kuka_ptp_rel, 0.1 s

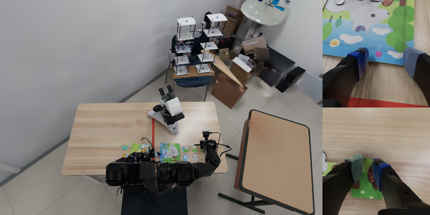R joints 26 52 -49 41 64 16 -23, 290 -377 24, 34 1 -94, 4 -100 0, 12. L joints -22 -18 69 49 -1 -24 -27, 191 -51 16, 10 -88 -47, -99 -12 0, 40. Camera -155 -47 1329, 51 -1 -86, 0 -100 1

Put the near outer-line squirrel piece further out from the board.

R: PTP_REL {A1 0.21, A2 -0.73, A3 -0.18, A4 -1.40, A5 -0.36, A6 0.67, A7 0.77}
R: GRIP(4.8)
L: PTP_REL {A1 -0.02, A2 0.06, A3 -0.01, A4 -0.20, A5 -0.05, A6 -0.08, A7 -0.21}
L: GRIP(39.9)
